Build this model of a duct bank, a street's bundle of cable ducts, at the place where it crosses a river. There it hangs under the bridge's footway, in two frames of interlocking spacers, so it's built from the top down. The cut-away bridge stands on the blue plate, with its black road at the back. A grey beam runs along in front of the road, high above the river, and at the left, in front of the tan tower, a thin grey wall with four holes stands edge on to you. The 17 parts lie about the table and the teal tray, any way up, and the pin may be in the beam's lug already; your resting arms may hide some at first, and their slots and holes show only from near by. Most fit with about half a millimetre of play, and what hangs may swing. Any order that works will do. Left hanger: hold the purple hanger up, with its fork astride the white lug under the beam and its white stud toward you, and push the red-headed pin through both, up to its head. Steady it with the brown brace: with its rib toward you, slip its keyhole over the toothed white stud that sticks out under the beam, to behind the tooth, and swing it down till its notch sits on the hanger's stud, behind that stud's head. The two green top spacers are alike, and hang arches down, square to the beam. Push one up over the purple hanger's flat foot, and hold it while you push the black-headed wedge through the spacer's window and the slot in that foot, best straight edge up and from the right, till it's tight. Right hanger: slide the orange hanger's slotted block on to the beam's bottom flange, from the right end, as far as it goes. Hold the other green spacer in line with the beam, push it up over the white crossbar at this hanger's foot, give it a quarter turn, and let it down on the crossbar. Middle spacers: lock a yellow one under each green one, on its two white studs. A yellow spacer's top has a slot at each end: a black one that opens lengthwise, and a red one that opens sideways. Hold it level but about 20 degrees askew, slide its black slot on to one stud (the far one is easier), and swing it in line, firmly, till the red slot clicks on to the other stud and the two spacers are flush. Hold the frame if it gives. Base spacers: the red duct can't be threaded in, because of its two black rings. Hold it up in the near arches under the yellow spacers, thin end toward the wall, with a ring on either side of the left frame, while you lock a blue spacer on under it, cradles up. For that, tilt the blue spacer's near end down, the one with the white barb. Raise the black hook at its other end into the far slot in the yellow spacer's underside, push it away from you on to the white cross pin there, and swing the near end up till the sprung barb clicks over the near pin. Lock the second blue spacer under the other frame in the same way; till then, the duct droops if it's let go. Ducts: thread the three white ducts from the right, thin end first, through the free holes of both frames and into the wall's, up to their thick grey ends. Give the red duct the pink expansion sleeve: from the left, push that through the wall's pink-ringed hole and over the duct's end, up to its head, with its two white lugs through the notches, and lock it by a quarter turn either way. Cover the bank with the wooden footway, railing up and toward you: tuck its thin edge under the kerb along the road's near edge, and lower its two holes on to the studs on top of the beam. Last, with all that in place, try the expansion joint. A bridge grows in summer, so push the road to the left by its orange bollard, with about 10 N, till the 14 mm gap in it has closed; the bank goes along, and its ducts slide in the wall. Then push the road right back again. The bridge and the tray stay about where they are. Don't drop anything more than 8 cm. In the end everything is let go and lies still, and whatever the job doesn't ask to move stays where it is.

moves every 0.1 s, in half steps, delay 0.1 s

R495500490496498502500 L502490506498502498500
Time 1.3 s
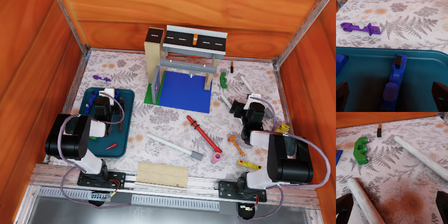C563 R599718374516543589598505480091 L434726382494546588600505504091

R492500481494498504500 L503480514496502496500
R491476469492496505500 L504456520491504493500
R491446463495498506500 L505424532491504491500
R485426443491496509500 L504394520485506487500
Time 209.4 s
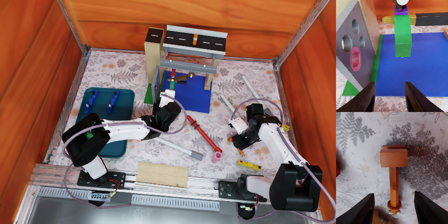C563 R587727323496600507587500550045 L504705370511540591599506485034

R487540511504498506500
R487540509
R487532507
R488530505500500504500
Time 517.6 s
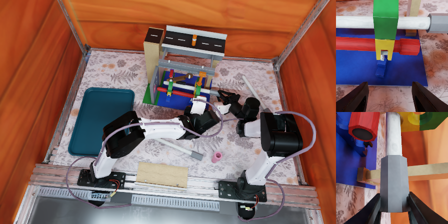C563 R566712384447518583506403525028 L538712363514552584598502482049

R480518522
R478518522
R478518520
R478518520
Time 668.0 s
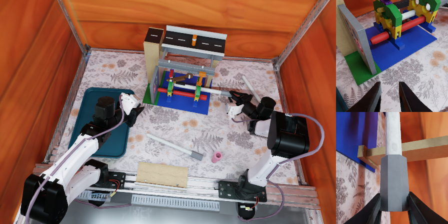C563 R580712383444519581505404526028 L477697355566542563569500428022

R486518503494500502490
R484518503494500502490
R484520503494500502490
R484520503494500502490
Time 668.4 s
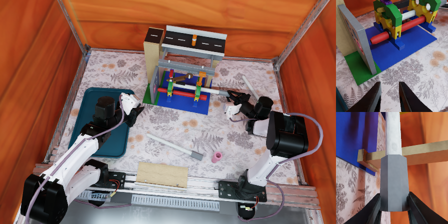C563 R578712383444519581505404526028 L477697355566542563569500428022

R484520503494500502490
R482518503
R484518503494500502490
R484518503
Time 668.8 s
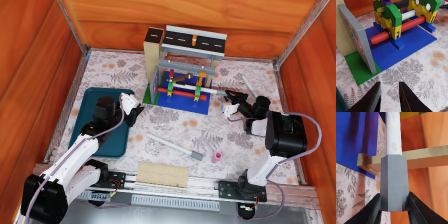C563 R575712384444519581505404526028 L477697355566542563569500428022

R484518503
R482518503
R484518503
R486516505
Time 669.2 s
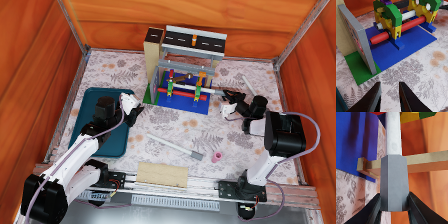C563 R572712384444519581505404527028 L477697355566542563569500428022

R487512509498502502490
R487510511
R487506513500500502490
R487504515
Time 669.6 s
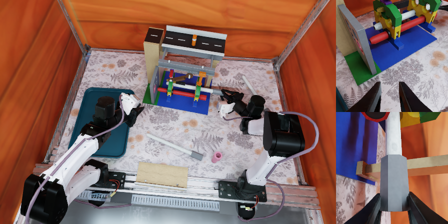C563 R570712385444519581505404527028 L477697355566542563569500428022

R485504515
R483504515
R481504516
R483504517
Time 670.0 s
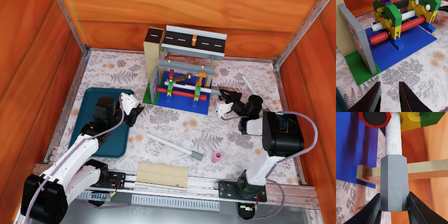C563 R568712385444520581505404527028 L477697355566542563569500428022

R483504517
R483504517
R482502520
R482502520
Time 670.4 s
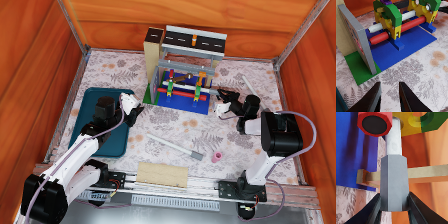C563 R566712385445520581505404528028 L477697355566542563569500428022

R482504520
R482502520
R482502522
R482502522
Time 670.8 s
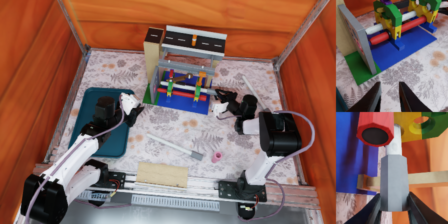C563 R563712385444520581506404528028 L477697355566542563569500428022

R482500522
R482500522
R480500520
R482500520
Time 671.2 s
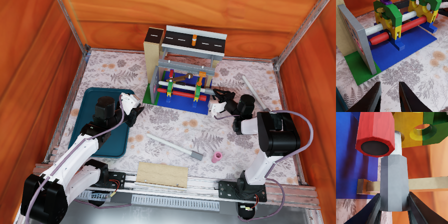C563 R561712385445520581506404528028 L477697355566542563569500428022

R480500520
R480500520
R478500520
R480498520
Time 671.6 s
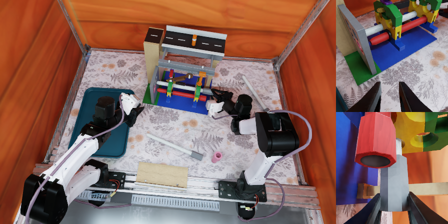C563 R558712386445521581505404528028 L477697355566542563569500428022

R480498520
R479498518
R483498517
R488498519
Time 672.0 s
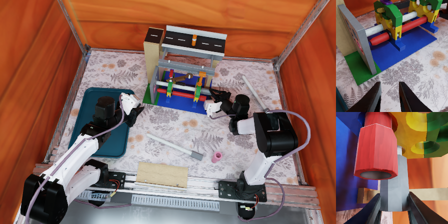C563 R556712386445521581506404528028 L477697355566542563569500428022

R489498519
R491498519
R491498519
R491498519
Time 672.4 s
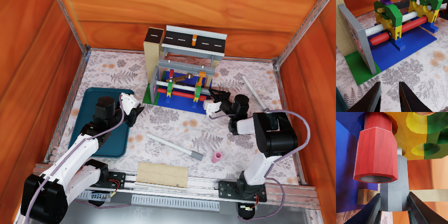C563 R556712386445521581506404528028 L477697355566542563569500428022

R493498513
R495498506
hold
hold
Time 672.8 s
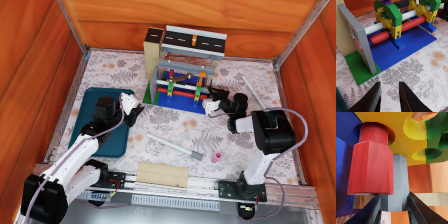C563 R554712388444519581506404527028 L477697355566542563569500428022

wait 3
R502500500
R502502500
R502502500500500500531
R502502500500500500531
R502502500500500500527
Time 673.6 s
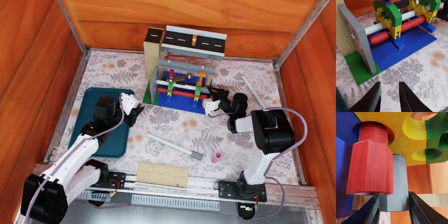C563 R554712388444518581506404526044 L477697355566542563569500428022

R502510498
R502516496494500498500
R502516496494500498500
R504516496494500498500
R502516496494502498500
R502516496494502498500
R502514496494502498500
R504514496494502498500
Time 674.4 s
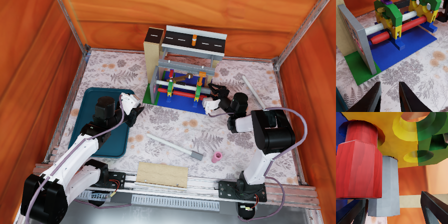C563 R554710389444517581506403524058 L477697355566542563569500428022

R510508477496498498500
R517502459
R527502442494496498500
R539492435494498498500
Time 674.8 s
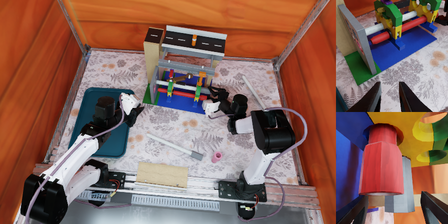C563 R555715385443521580506405530058 L477697355566542563569500428022

R554478451492510503500
R563484465486518505500
R576488478473528510505
R589490487463536515505
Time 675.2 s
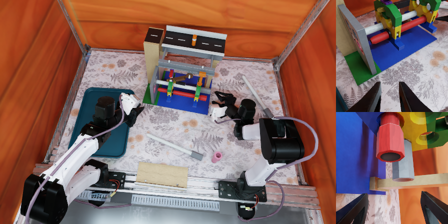C563 R563713379447525581509407535059 L477697355566542563569500428022

R607498481451546518500
R619508478441554521500
R627514478436558523500
R628518476432560524500
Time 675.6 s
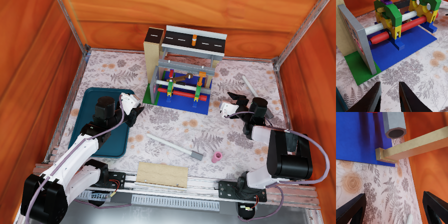C563 R579713376462540583525418551063 L477697355566542563569500428022

R626530468428560526500
R621540458424560526500
R619538452424558526500
R616540450422558526500
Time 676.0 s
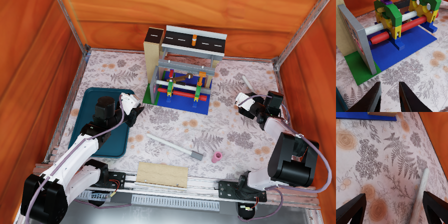C563 R599715375480562576551441562063 L477697355566542563569500428022

R616542446422558526500
R612538441422558528500
R608532441424558526500
R604528441426556526500
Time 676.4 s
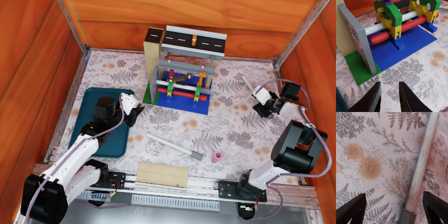C563 R619719373490583555574469559063 L477697355566542563569500428022

R588524445436550521500
R572522444441542521500
R546514448455532516500
R529508458465522511500
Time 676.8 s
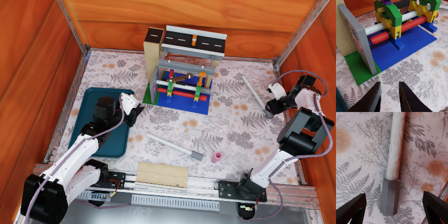C563 R635722371493594534589490545063 L477697355566542563569500428022

R511504461477514508500
R504500470482508505500
R502500474488506503500
R504500480490504503500
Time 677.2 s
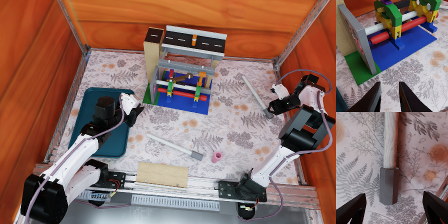C563 R637723368491596526592497540063 L477697355566542563569500428022

R505498484492504501500
R505498484492504501500
R505498488494504500500
R503500492
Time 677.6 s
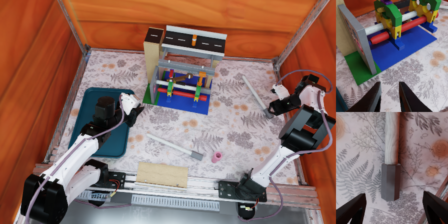C563 R637723367491597524592499539063 L477697355566542563569500428022

R502502496
hold
hold
hold
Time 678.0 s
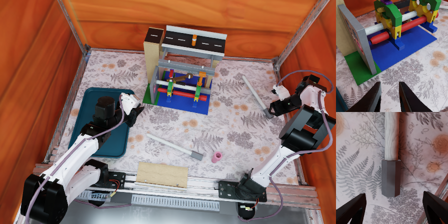C563 R637723366491597522593500538063 L477697355566542563569500428022

hold
R496510506
R493522509502500498500
R489536511502504498500
R487544511
R487544507500506500500
R487540511
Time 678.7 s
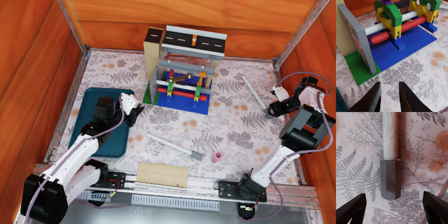C563 R638726365492597522594500535063 L477697355566542563569500428022

R487536513
R487534511
R487534507
R487534507
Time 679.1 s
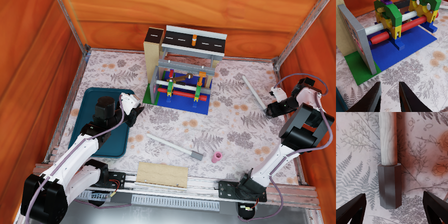C563 R637729366492597522594500533063 L477697355566542563569500428022

R487532507
R485532507
R485528507
R486524505
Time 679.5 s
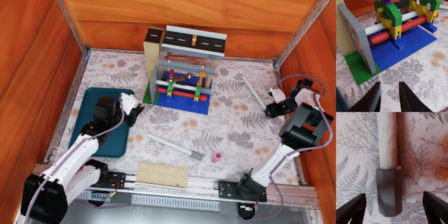C563 R637732367492597522595500533063 L477697355566542563569500428022

R486520505
R486520503
R486518501
R486520501
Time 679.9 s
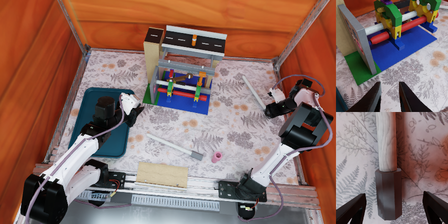C563 R637732367492597522595500533063 L477697355566542563569500428022

R488514501
R494506504
hold
hold
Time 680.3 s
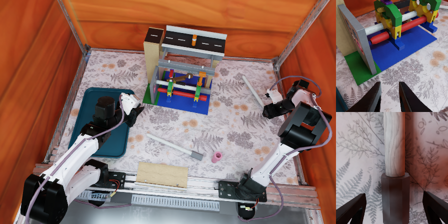C563 R635734368492597522594500534063 L477697355566542563569500428022

hold
hold
hold
R500500498498500500460
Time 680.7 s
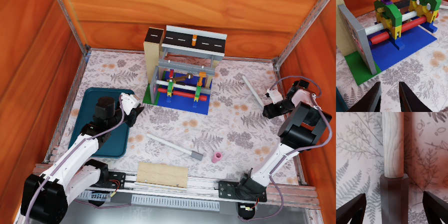C563 R636734368492597523594500534063 L477697355566542563569500428022

R500500498498500500460
R500500498498500500460
R500500498498500502472
R500500500498500500473
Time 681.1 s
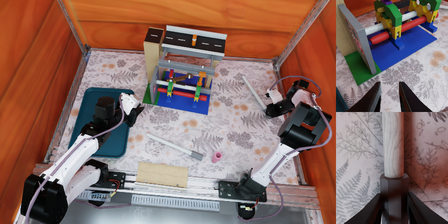C563 R636734368492597522594499534028 L477697355566542563569500428022

R500500500500500500473
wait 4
R500478502
R500454502
R500432500
R500412502
R496392500508496499490
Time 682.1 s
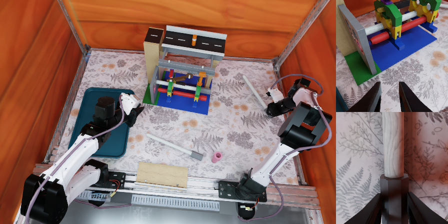C563 R636731368492598521594500534028 L477697355566542563569500428022

R492374497512494501490
R489382493522484494490
R489390493533474485490
R483398487544458474490
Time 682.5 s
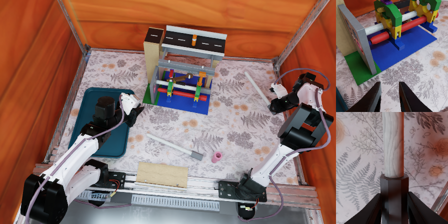C563 R636722367493597521593499536028 L477697355566542563569500428022

R478410482550446468490
R473418494557434459490
R473416510564428453490
R463416533566422450490
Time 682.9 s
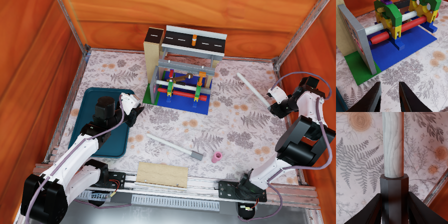C563 R630715361498594534581482555028 L477697355566542563569500428022

R454418550568420450490
R440422571566418452490
R420428581563416455490
R420430579559426459490
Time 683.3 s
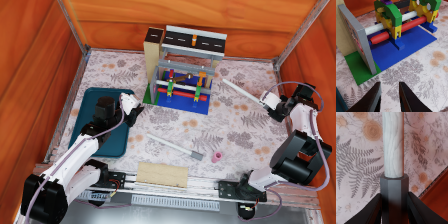C563 R623711363499585552553456573028 L477697355566542563569500428022

R427430570555436465490
R450434554548452474490
R467434543540464479490
R478438530533476485490
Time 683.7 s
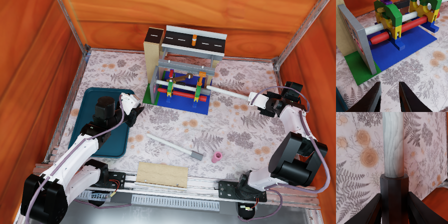C563 R614710370493578562527442577028 L477697355566542563569500428022

R482444522527482490490
R483450515524486494490
R485452511524488496490
R485452509522488496490
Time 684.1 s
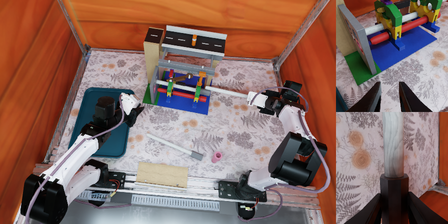C563 R613708373493575565520437575028 L477697355566542563569500428022

R485452509522488496490
R487454509520490496490
R491468509514492499490
R496486506506496500490
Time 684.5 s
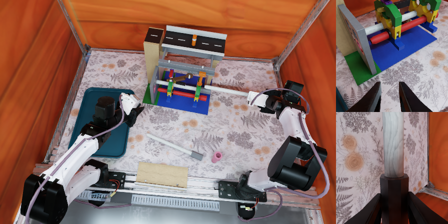C563 R612703373492570571515431571028 L477697355566542563569500428022

hold
hold
R504502502
R504502502
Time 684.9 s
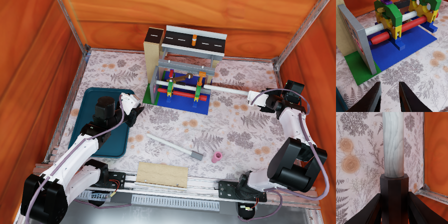C563 R611702374490569572514429569028 L477697355566542563569500428022

R504502502
R504502502
R504502502
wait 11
R496498504502500502490
R493498507
R493498507
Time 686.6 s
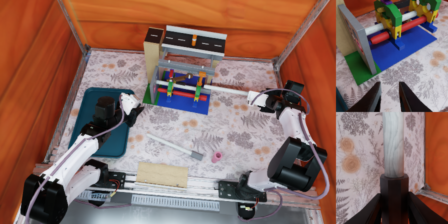C563 R611703374490569572514430570028 L477697355566542563569500428022

R493498507
R494498504
R496498504
R496498502
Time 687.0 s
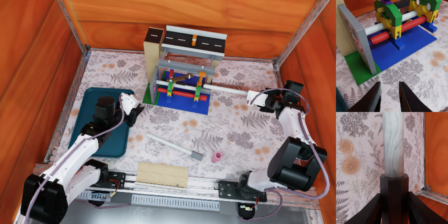C563 R610703374490569572515430570028 L477697355566542563569500428022

R496498502
hold
hold
hold
hold
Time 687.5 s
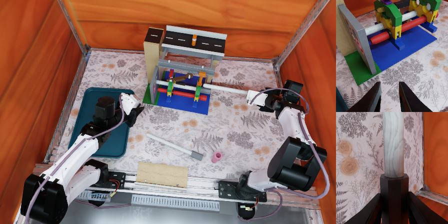C563 R610702375490568572514429569028 L477697355566542563569500428022

hold
R496496498
R494492496502502498490
R494488495
R490488495
R490488495
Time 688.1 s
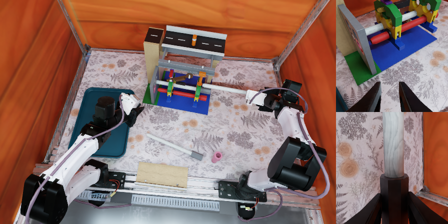C563 R609702375490568572514429569028 L477697355566542563569500428022

R486488495
R488486495
R488486495504502496490
R488486495504502496490
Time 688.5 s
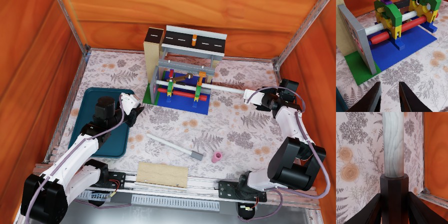C563 R607702376490569572514430570028 L477697355566542563569500428022

R486486495504502496490
R487488493
R487490493
R481494493
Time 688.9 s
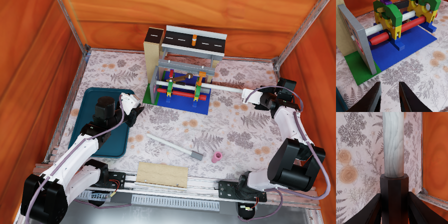C563 R605701376491568572513429569028 L477697355566542563569500428022

R478496496
R476498496
R500500500500500500490
hold
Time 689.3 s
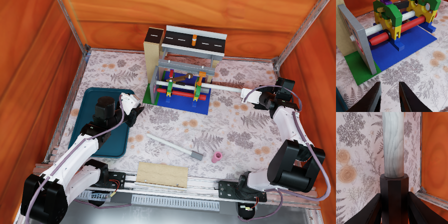C563 R605701377493569572512429569028 L477697355566542563569500428022

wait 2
R500504500500500502490
R504510500498498504490
R506512500498500506490
R506514498497500508490
R508514497497498508490
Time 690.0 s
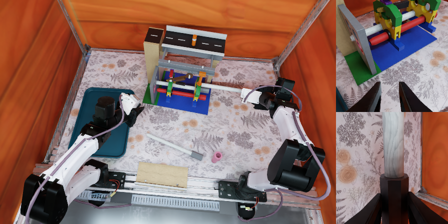C563 R605701377492569572513429569028 L477697355566542563569500428022

R506510498498500506490
R506506498
R502504498
R502502498
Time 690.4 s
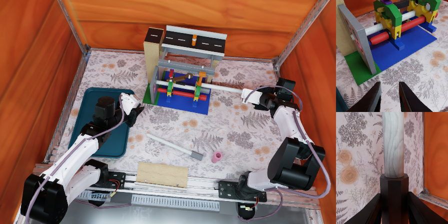C563 R605702377491569572514430570028 L477697355566542563569500428022

R502502498
R502502498
R502502498
R502504498
R502504498
R502504498
